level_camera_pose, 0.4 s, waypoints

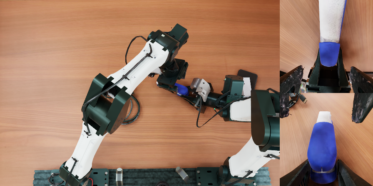R 157 870 292, -79 45 41, 45 -2 89, 34. L 122 810 305, 39 90 -22, 46 3 89, 62. Camera 888, -2 95 32, 100 2 0
R539718323421545541545498589034 L530702326539590478546503589062

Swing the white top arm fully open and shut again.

R540718322421547541546500589000 L531702327539590478546502589062
